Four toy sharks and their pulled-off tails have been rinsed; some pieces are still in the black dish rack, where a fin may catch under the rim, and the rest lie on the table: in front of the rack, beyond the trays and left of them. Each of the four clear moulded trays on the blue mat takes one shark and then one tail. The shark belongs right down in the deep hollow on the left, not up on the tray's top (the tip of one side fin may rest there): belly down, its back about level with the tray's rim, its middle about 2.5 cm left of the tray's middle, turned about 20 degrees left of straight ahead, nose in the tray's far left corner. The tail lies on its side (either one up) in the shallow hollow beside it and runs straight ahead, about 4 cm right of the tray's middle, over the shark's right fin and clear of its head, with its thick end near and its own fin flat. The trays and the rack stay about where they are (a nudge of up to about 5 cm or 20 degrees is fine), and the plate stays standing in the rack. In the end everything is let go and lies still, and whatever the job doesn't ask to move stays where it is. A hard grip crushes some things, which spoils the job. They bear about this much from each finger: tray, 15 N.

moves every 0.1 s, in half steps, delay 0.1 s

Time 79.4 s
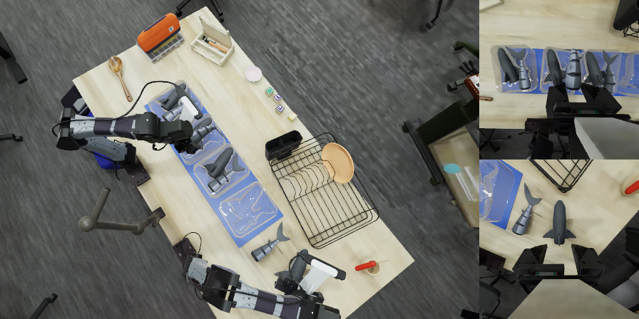C573 R552788224510596525591501458075 L455778357539588527559499419047

hold
hold
hold
hold
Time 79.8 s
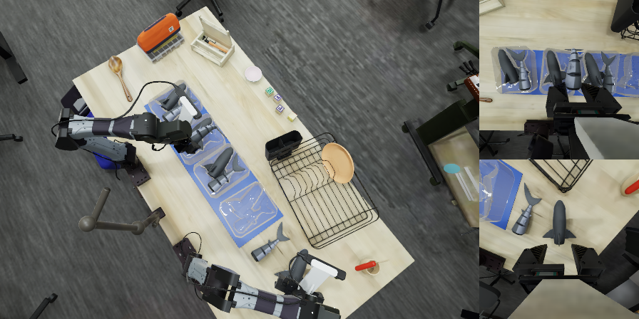C573 R552788224510596525591501458075 L456777357540587528558499419047

hold
R502528504 L492520497498500504490
R505556508498502500500 L483538492497502508490
R501582510 L474556487493502511490
R499596512 L474560483491502513490
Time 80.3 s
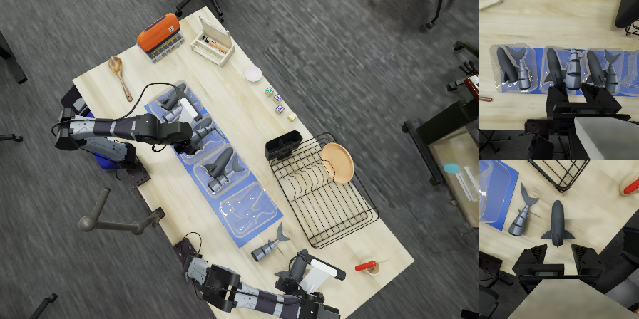C573 R553793224511596524591500458076 L453783357536589528558502419047

R505584508 L476560480489502511490
R507574509 L477558476485502512490
R505548508 L477560474483502514490
R503528508 L477558472482500516490
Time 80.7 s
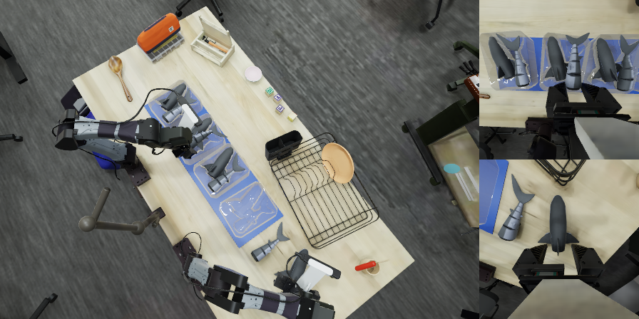C573 R553804224511597524590500457076 L448792355530592525557503418047

R499516510 L481556476483500514490
R493514511 L484554480485500512490
R489516511 L490536483489498507490
R487514513 L497520486490498505490
